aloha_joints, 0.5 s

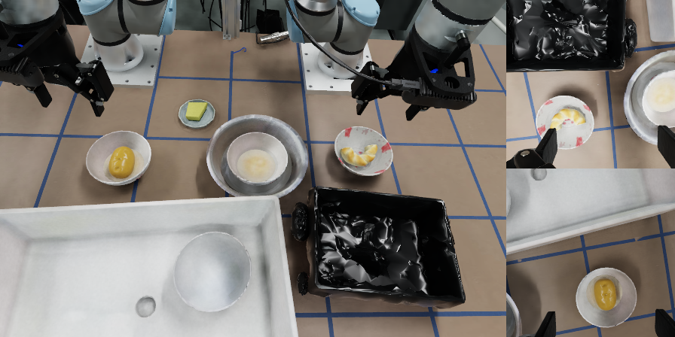R joints 90 -93 91 -94 -93 9, 502 -256 351, 7 -5 -100, -16 -99 4, 87. L joints -85 -89 -88 -93 89 12, 497 280 357, -6 -3 -100, -8 -100 3, 88. Camera 870 18 798, -50 6 -86, 1 100 6
[-1.479, -1.558, -1.530, -1.623, 1.545, 0.201, 1.00, 1.567, -1.614, 1.584, -1.635, -1.623, 0.161, 0.99]

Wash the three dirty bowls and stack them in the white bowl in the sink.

[-1.700, -1.619, -1.661, -1.397, 1.580, 0.318, 1.00, 1.567, -1.614, 1.584, -1.635, -1.623, 0.161, 0.99]
